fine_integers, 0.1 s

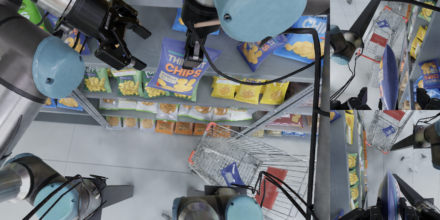R 342 -76 389, -12 10 -99, -99 5 12, 31. L 349 19 399, -11 -72 -69, 99 -3 -13, 81. Camera 75 -41 840, 31 2 -95, 6 -100 0
34233,-7636,38937,21386,-22635,-2362,3143,34887,1895,39937,17711,18074,-8845,8132

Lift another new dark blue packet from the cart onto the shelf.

34225,-7640,38945,21389,-22645,-2369,11,34697,726,37898,17401,17986,-9544,8154
